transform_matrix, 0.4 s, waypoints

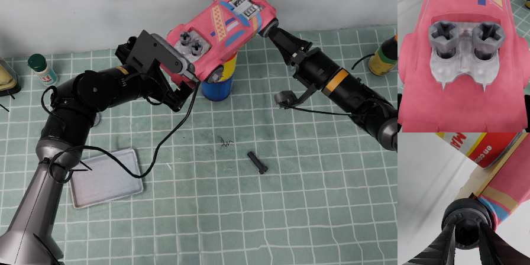R 513 -142 224, 78 62 -1, -35 45 82, 19. L 453 58 247, 48 -59 -64, -77 -63 1, 93. Camera 91 49 953, 32 -3 -95, -10 -100 0
right matrix: -0.513 -0.353 0.782 0.513 0.638 0.454 0.623 -0.142 -0.575 0.818 -0.007 0.224; gripper: 0.019
left matrix: 0.411 -0.774 0.481 0.453 -0.497 -0.633 -0.594 0.058 0.765 0.005 -0.644 0.247; gripper: 0.093

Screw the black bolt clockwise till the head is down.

right matrix: -0.584 0.248 0.772 0.513 0.712 -0.300 0.635 -0.141 0.389 0.921 -0.002 0.224; gripper: 0.016
left matrix: 0.411 -0.775 0.479 0.453 -0.497 -0.631 -0.595 0.058 0.764 0.007 -0.645 0.247; gripper: 0.083
